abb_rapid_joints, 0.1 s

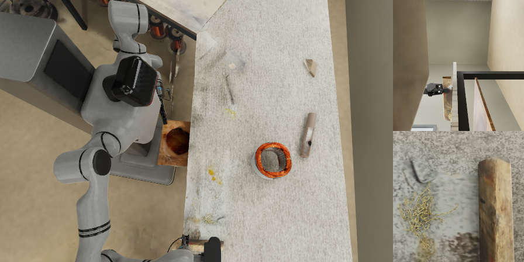R joints 20 60 -85 -88 -107 -109 182, 267 -446 30, -1 -5 -100, 11 -99 5, 28. L joints 32 -114 112 52 58 90 61, 82 31 -55, 40 -92 0, 0 0 -100, 3. Camera 276 -242 859, -4 27 -96, 99 16 0
T_ROB_R: MoveAbsJ [19.5,60.1,-84.6,-87.7,-107.1,-108.7,181.8], vmax, fine, tool0;
T_ROB_R: g_MoveTo 28.1;
T_ROB_L: MoveAbsJ [32.4,-114.4,111.9,51.9,57.6,90.4,60.8], vmax, fine, tool0;
T_ROB_L: g_MoveTo 3.5;

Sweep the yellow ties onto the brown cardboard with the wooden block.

T_ROB_R: MoveAbsJ [17.9,60.5,-84.3,-89.2,-107.1,-108.3,182.6], vmax, fine, tool0;
T_ROB_R: g_MoveTo 0.0;
T_ROB_L: MoveAbsJ [31.6,-114.4,113.7,53.0,56.3,88.6,60.5], vmax, fine, tool0;
T_ROB_L: g_MoveTo 0.0;
